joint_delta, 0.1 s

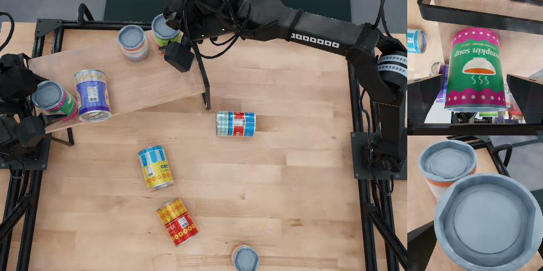R joints -27 123 106 -26 -8 -8, 247 80 197, 20 73 -66, 96 -27 0, 78. L joints 39 25 40 -65 7 8, 78 321 196, 30 -59 -75, 89 45 0, 79. Camera -154 -8 846, 24 0 -97, 3 -100 0

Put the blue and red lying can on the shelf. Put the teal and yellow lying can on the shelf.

R499495498496499500501 L501501513486500501501
